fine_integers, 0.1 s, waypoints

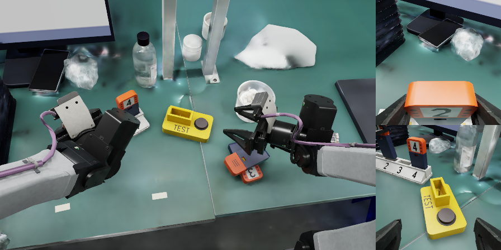R 328 -217 131, 56 78 -28, 81 -59 0, 66. L 368 150 139, 82 39 -41, 46 -89 7, 53. Camera -1 -1 707, 49 -15 -86, -16 -98 8
32825,-21701,13089,-19185,-9784,-14401,6618,36776,14967,13916,-24010,-6377,-15785,5268

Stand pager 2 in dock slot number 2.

32840,-21750,13041,-19168,-9783,-14410,6644,36848,14964,9977,-23815,-5455,-14942,1164
